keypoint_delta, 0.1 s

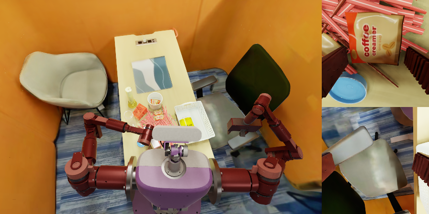R 470 1059 389, 2 100 -2, -100 3 5, 92. L -56 1198 361, 1 100 1, 46 0 -89, 67. Camera 1225, 0 88 47, 100 0 0

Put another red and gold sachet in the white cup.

R500500500500500500500501500 L500503500497500504501499496
